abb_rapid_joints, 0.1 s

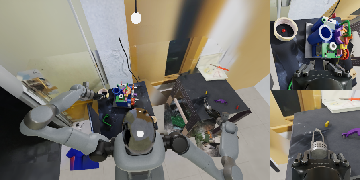R joints -127 38 83 89 56 -20 -31, 334 -677 39, 81 -2 -59, -8 -99 -7, 49. L joints 85 46 -25 -109 -150 41 13, 436 231 195, 22 -50 -84, -10 -87 49, 24. Camera -173 16 1247, 54 -3 -84, -8 -100 -2
T_ROB_R: MoveAbsJ [-126.9,38.4,82.5,89.4,56.5,-20.3,-30.6], vmax, fine, tool0;
T_ROB_R: g_MoveTo 49.3;
T_ROB_L: MoveAbsJ [84.9,46.0,-25.1,-109.3,-149.9,40.5,13.0], vmax, fine, tool0;
T_ROB_L: g_MoveTo 24.4;

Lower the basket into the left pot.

T_ROB_R: MoveAbsJ [-129.5,38.8,89.6,92.8,57.4,-25.5,-31.9], vmax, fine, tool0;
T_ROB_R: g_MoveTo 33.3;
T_ROB_L: g_MoveTo 25.0;
